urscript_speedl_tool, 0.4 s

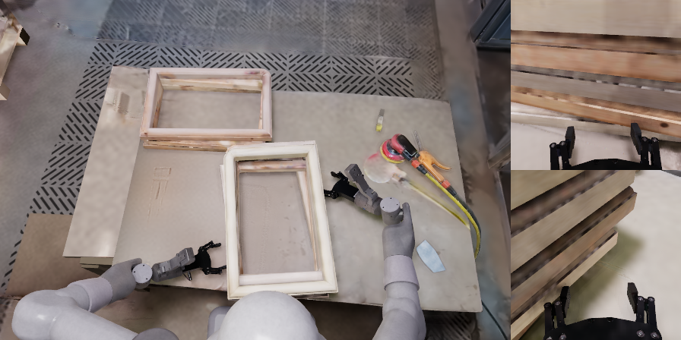R 268 1264 524, -65 47 60, 68 0 73, 71. L -112 1265 256, 90 31 31, 33 0 -95, 69. Camera 1314, 0 91 41, 100 0 0

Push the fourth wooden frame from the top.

speedl(in_tool([0.005, -0.024, 0.014, 0.00, 0.00, 0.01]), a=5) # right
rq_move(0) # right
speedl(in_tool([0.002, 0.005, 0.009, -0.01, 0.00, 0.00]), a=5) # left
rq_move(0) # left
